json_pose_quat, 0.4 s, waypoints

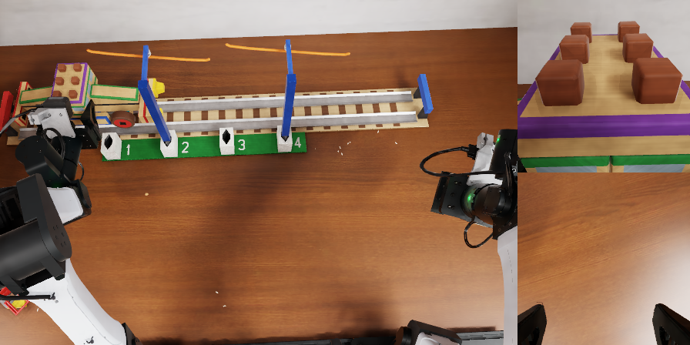R 250 -333 191, 36 -13 -92, -33 -94 0, 68. L 514 392 109, 99 -2 -14, -2 -100 2, 64. Camera 29 22 899, 37 -1 -93, -4 -100 0
{"right": {"position": [0.250, -0.333, 0.191], "rotation": [0.035, 0.967, -0.163, 0.191], "gripper": 0.068}, "left": {"position": [0.514, 0.392, 0.109], "rotation": [0.014, 0.753, 0.000, 0.657], "gripper": 0.064}}

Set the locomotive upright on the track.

{"left": {"position": [0.511, 0.408, 0.110], "rotation": [-0.009, 0.756, 0.012, 0.655], "gripper": 0.022}}
